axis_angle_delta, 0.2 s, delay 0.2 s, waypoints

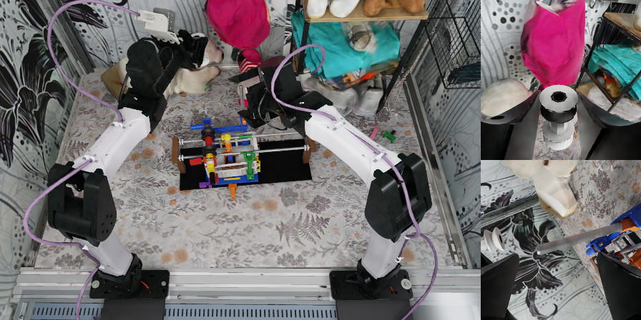R 427 20 256, 71 44 -56, -51 -24 -83, 89. L 518 122 364, 90 -42 10, -44 -88 18, 40. Camera -157 -10 963, 49 3 -87, 1 -100 -3

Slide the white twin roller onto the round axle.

right position: -2.7 -2.2 3.6; rotation: -0.25 -0.85 0.47 28.6; gripper: 9.0
left position: -0.3 -0.8 0.0; rotation: -0.50 -0.19 0.85 0.2; gripper: 0.0
